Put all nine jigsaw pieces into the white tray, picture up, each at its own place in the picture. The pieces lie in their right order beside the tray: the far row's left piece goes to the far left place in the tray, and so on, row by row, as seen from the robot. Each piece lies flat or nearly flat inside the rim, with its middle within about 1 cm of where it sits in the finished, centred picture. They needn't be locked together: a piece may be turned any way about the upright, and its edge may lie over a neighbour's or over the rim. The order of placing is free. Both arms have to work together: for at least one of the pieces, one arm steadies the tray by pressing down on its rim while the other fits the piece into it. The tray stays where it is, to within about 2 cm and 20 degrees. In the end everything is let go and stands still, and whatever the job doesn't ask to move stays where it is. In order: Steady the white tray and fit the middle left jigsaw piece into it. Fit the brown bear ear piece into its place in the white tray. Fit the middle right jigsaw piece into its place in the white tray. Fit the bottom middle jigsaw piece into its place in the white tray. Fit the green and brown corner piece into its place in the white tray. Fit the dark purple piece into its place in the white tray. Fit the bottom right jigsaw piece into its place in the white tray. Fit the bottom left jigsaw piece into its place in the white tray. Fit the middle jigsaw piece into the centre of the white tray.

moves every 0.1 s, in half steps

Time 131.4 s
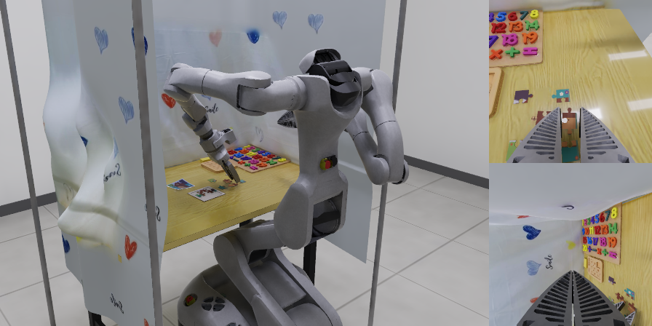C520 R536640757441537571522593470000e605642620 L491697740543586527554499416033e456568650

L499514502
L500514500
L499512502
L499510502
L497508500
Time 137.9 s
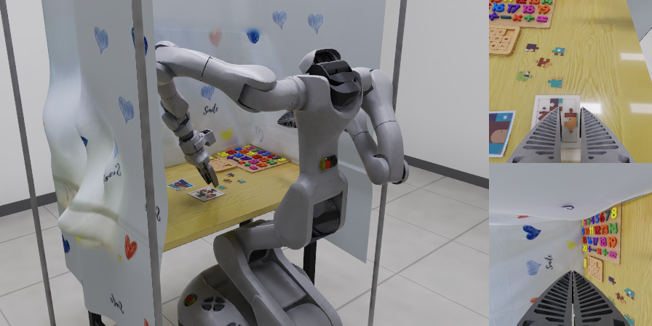C520 R536640757441537571522593470000e605642620 L469690711533589531569500427035e447549629

L490506502499510510500e507496514
L482512509500522518500e515494526
L476516513501532527500e522492539
L473518522503542534500e530492549
L471518531503550539500e539490556
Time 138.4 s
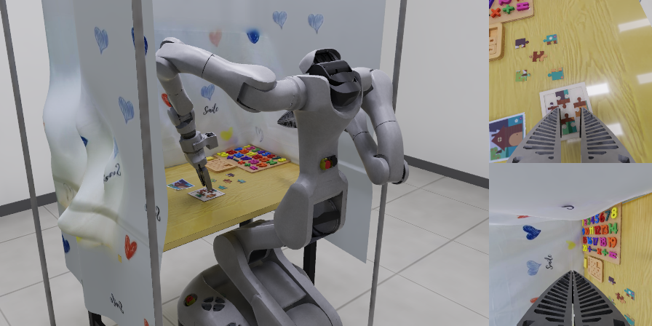C520 R536640757441537571522593470000e605642620 L462694713520595525547513413035e452547636

L468514541504556542500e546492563
L470510551504562545500e554494566
L474506559502566547500e559496566
L483500570502568547500e565498566
L494496576502570547500e569500561
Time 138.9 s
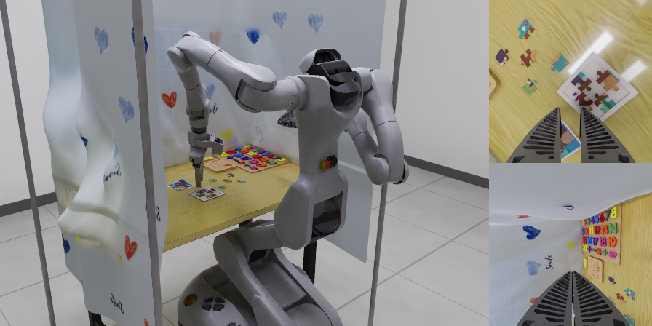C520 R536640757441537571522593470000e605642620 L454695728492597524485523404035e466546652

L507492579501570545500e572504558
L520488582501566543500e572506551
L529488580502562538500e569508545
L536490575502558535500e564510536
L538490564500552531500e556510529
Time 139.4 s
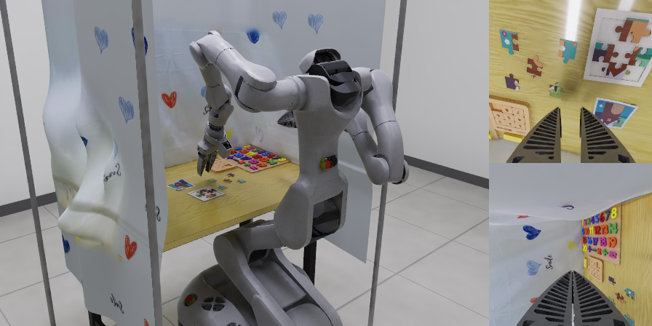C520 R536640757441537571522593470000e605642620 L459691748474590536431509428035e482547663

L540492552501542524500e549508523
L533496538500532518500e537506515
L520496522499520510500e523504509
L511500509499508504500e510502503
L505500504
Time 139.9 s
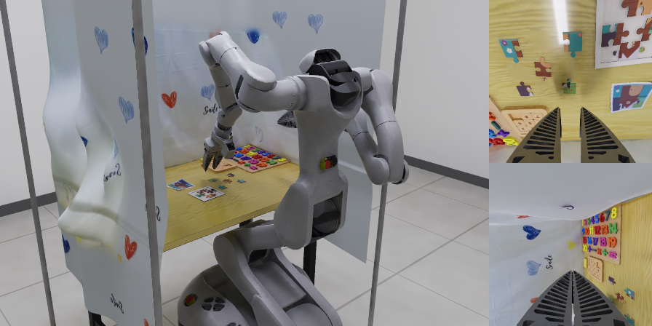C520 R536640757441537571522593470000e605642620 L463690754472587541419501442035e489549666

L506500502
L507500504
L507500504
L506500502
hold
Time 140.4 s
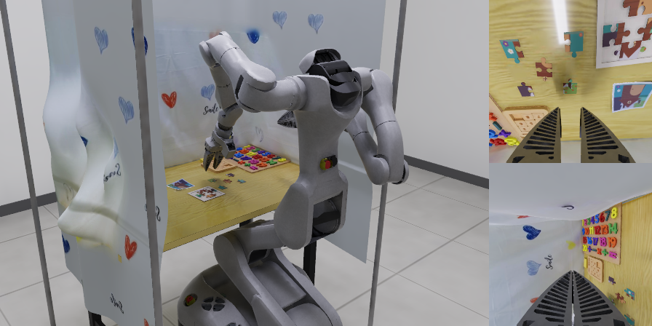C520 R536640757441537571522593470000e605642620 L464690755472587541418501442035e489549666

hold
hold
L500510500
L500520500
L499524502
L497524500
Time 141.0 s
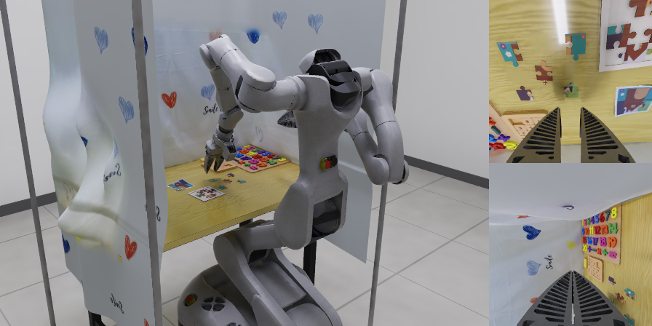C520 R536640757441537571522593470000e605642620 L465694755472587541418501442035e489551667

L496522499e479522500
L496522499e474522499
L495522496
L497520497
L497514500
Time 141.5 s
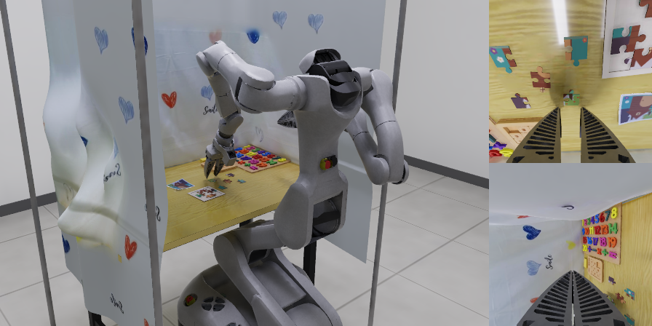C520 R536640757441537571522593470000e605642620 L465698755472587541418501442035e486556667

L497514500
L496510499
L497508497e484510497
L497506497e483508496
L499508492
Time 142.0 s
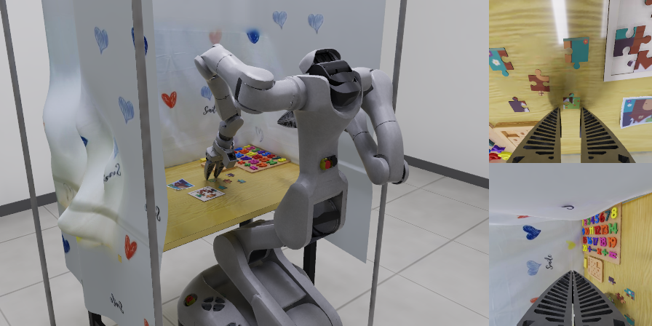C520 R536640757441537571522593470000e605642620 L465700755472587541418500443035e484558667

L500506494500500500495
L500504497500500500495
L500502497498500499494
L501502496498500499494
L501504496500500500494
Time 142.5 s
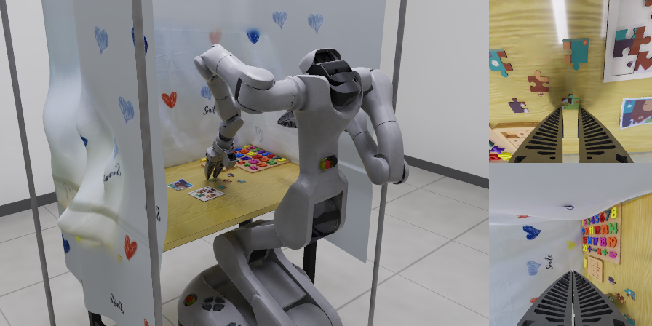C520 R536640757441537571522593470000e605642620 L465701755472586541418500443027e484558667

L500502497500500500494
L500502497498500499494
L500502497498500499494
L500502497500500500494
L500502497500500500495
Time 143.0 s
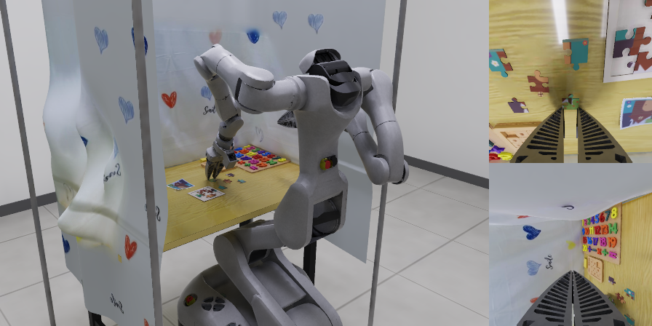C520 R536640757441537571522593470000e605642620 L465701755472586541418500443023e484558667

L500502497500500500507
L500490497
L500478497
L499468502
L499474502
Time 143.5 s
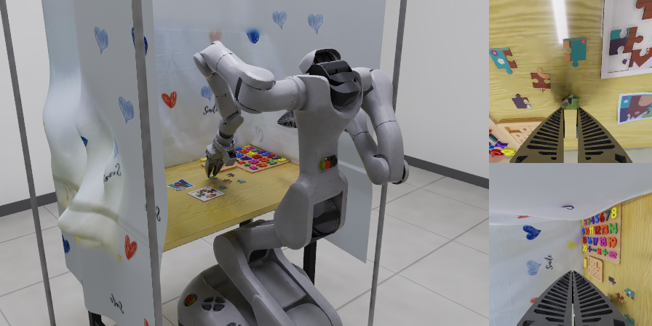C520 R536640757441537571522593470000e605642620 L465697754472586542418500443023e483555666

L498488499
L498496499
hold
hold
hold
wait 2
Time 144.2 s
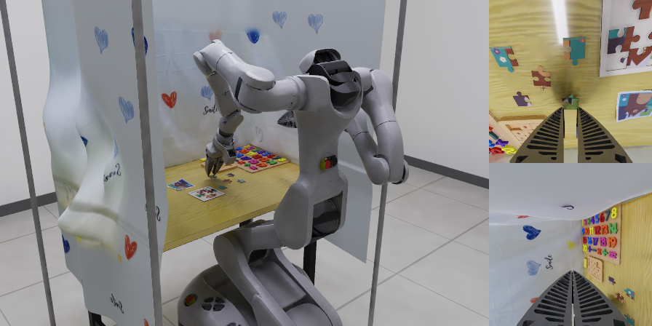C520 R536640757441537571522593470000e605642620 L465696754472587541418500443023e483554665

L489498485e492492494
L461500446497494500500e476480482
L429502398494488500500e457464467
L424498367496484499500e446454452
L439494359498482496500e446452446
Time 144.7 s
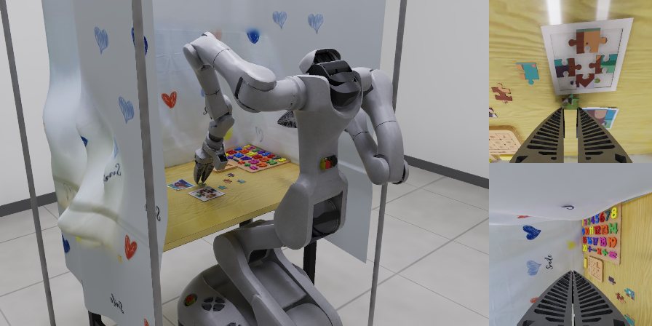C520 R536640757441537571522593470000e605642620 L453697732469588535423499436023e475547659

L463490377500484494500e455458448
L482490422501490496500e470472464
L492494469e487488484
L495496496
L496498502
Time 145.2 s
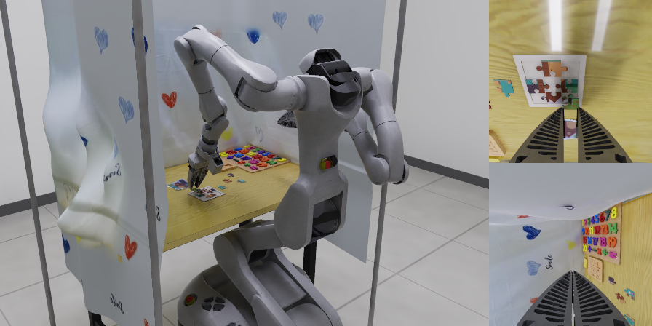C520 R536640757441537571522593470000e605642620 L450696718470589533427501431023e470542653

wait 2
L497504500500498500490
L499508502
L499512502
L502512501500496500490
L502512501
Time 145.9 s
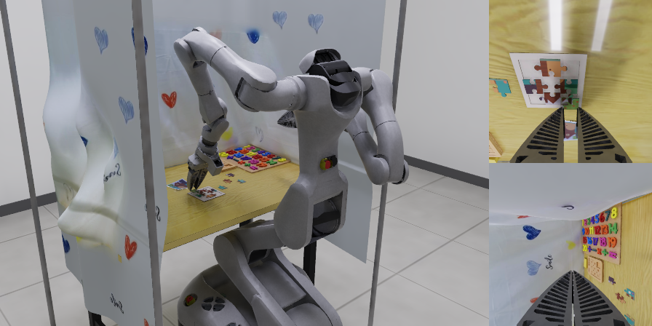C520 R536640757441537571522593470000e605642620 L449698718469589533428501430022e469544654

L503508500500498500514
L501504498500500500509
L501502498500500500505e490506497
Le488506495
L504490501500500500506
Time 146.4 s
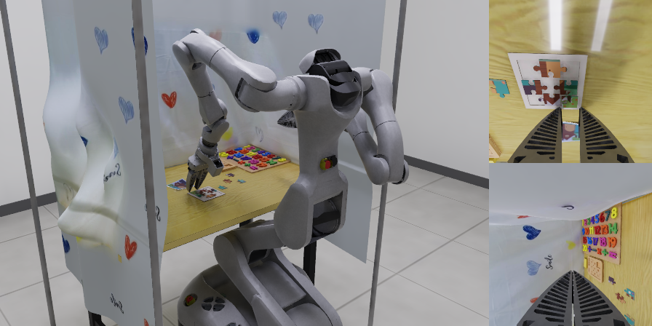C520 R536640757441537571522593470000e605642620 L449698718468589533429501430032e468545653

L504478501500500500506
L502478501
L501490498
hold
hold
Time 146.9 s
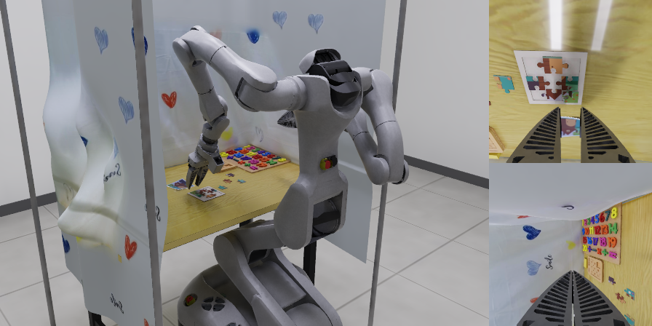C520 R536640757441537571522593470000e605642620 L449695719468589533429501430035e469543652

hold
hold
L504502508e500504503
L511504533499504502500e507514514
L524508568499510504500e514528527
L541510597500514506500e520542538
